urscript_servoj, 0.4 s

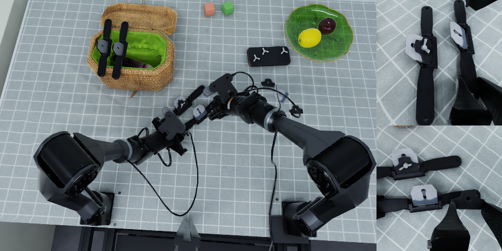R joints 35 106 -58 -4 19 0, 340 -60 48, 41 25 -88, 60 -79 6, 42. L joints -41 99 -23 5 -26 -2, 249 64 14, 48 -50 -72, -72 -69 0, 24. Camera -4 32 878, 30 1 -95, 5 -100 0
servoj([0.6030, 1.8527, -1.0085, -0.0778, 0.3369, -0.0014]) # right
rq_move(147) # right
servoj([-0.7149, 1.7263, -0.4074, 0.0957, -0.4596, -0.0356]) # left
rq_move(195) # left

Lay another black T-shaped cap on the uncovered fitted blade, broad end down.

servoj([0.7015, 1.8246, -0.8247, -0.0901, 0.0118, 0.0375]) # right
rq_move(156) # right
rq_move(254) # left
